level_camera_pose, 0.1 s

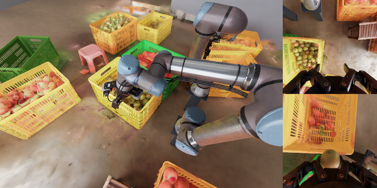R 599 776 1043, 1 99 -16, 2 -16 -99, 69. L -112 600 401, -23 97 12, -48 0 -88, 87. Camera 1191, 0 80 60, 100 0 0
R650694511501599484502484401069 L472650350477597512452500412087

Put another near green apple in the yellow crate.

R685696515502598480500480402029 L472650350477597512452500412088
